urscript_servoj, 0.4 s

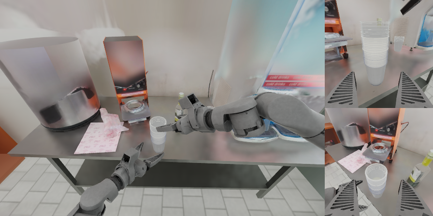R joints -17 -59 -36 -142 101 -52 -44, 508 0 268, 60 51 -61, 64 -77 0, 119. L joints 85 8 1 -123 1 14 -25, 488 85 102, 82 -47 -31, -50 -87 0, 119. Base. Camera 57 27 679, 81 1 -59, 0 -100 -1
servoj([-0.2928, -1.0379, -0.6356, -2.4807, 1.7695, -0.9009, -0.7624]) # right
rq_move(3) # right
servoj([1.4815, 0.1465, 0.0199, -2.1408, 0.0201, 0.2413, -0.4365]) # left
rq_move(3) # left
set_base([0.000, 0.000, 0.0000])

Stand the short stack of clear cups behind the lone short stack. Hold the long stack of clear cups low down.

set_base([0.005, 0.002, 0.0000])
